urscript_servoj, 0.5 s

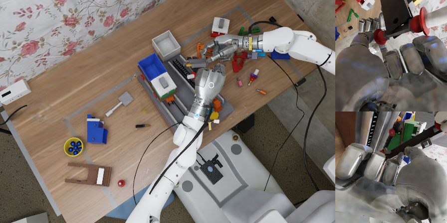R joints -41 -59 -21 -106 48 -29 24, 555 -111 233, -16 95 -26, -74 6 67, 6, tips -55 -154 232, -54 -167 232, -29 -143 139, -8 -143 134, 11 -149 126. L joints 10 55 79 -124 53 17 15, 487 -101 270, 55 -46 -69, 53 -45 72, 11, tips -59 157 217, -60 178 219, -33 153 124, -12 156 120, 8 161 112. Camera 275 271 1205, 20 -14 -97, -58 -81 0
servoj([-0.7093, -1.0237, -0.3713, -1.8562, 0.8441, -0.5049, 0.4168]) # right
rq_move(240) # right
set_thumb([-0.055, -0.154, 0.232]) # right
set_index([-0.054, -0.167, 0.232]) # right
set_middle([-0.029, -0.143, 0.139]) # right
set_ring([-0.008, -0.143, 0.134]) # right
set_little([0.011, -0.149, 0.126]) # right
servoj([0.1716, 0.9618, 1.3825, -2.1646, 0.9309, 0.2892, 0.2608]) # left
rq_move(225) # left
set_thumb([-0.059, 0.157, 0.217]) # left
set_index([-0.060, 0.178, 0.219]) # left
set_middle([-0.033, 0.153, 0.124]) # left
set_ring([-0.012, 0.156, 0.120]) # left
set_little([0.008, 0.161, 0.112]) # left

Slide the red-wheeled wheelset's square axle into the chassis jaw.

servoj([-0.7131, -1.0264, -0.3684, -1.8598, 0.8449, -0.5112, 0.4059]) # right
rq_move(255) # right
set_thumb([-0.054, -0.154, 0.231]) # right
servoj([0.1678, 0.9756, 1.3753, -2.1609, 0.9184, 0.2782, 0.2669]) # left
rq_move(255) # left
set_thumb([-0.059, 0.156, 0.217]) # left
